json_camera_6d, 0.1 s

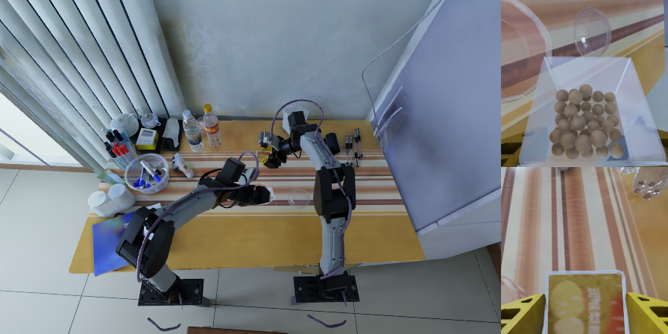R 52 -42 1010, -75 28 60, 9 -85 51, 55. L 40 115 922, 74 28 61, 66 -21 -72, 55. Camera 971, -1 -50 -87
{"right": {"position": [0.052, -0.042, 1.010], "rotation": [-0.653, -0.440, -0.617, 0.089, -0.853, 0.514], "gripper": 0.055}, "left": {"position": [0.040, 0.115, 0.922], "rotation": [0.074, -0.938, 0.337, 0.664, -0.206, -0.719], "gripper": 0.055}}

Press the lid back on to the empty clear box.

{"right": {"position": [0.052, -0.042, 1.010], "rotation": [-0.654, -0.440, -0.615, 0.090, -0.853, 0.514], "gripper": 0.044}, "left": {"position": [0.047, 0.113, 0.925], "rotation": [-0.061, -0.845, 0.531, 0.610, -0.452, -0.651], "gripper": 0.045}}
